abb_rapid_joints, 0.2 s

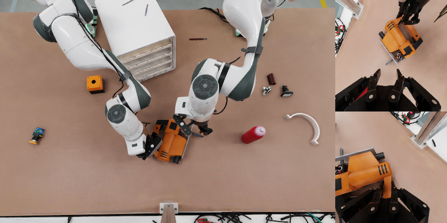R joints 26 64 8 -60 1 145 -25, 723 -59 47, 22 30 -93, 79 -61 -1, 25. L joints -52 46 27 -72 -15 114 30, 638 140 174, 4 6 -100, -82 -56 -7, 55. Camera 868 15 1010, -34 -1 -94, 1 100 -1
T_ROB_R: MoveAbsJ [25.8,64.3,8.4,-60.1,1.3,144.6,-25.0], vmax, fine, tool0;
T_ROB_R: g_MoveTo 24.7;
T_ROB_L: MoveAbsJ [-52.3,45.6,27.1,-71.9,-15.1,113.8,30.1], vmax, fine, tool0;
T_ROB_L: g_MoveTo 54.9;

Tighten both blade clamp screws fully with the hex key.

T_ROB_R: g_MoveTo 0.0;
T_ROB_L: MoveAbsJ [-55.1,48.4,31.0,-68.8,-18.9,112.5,1.1], vmax, fine, tool0;
T_ROB_L: g_MoveTo 55.2;
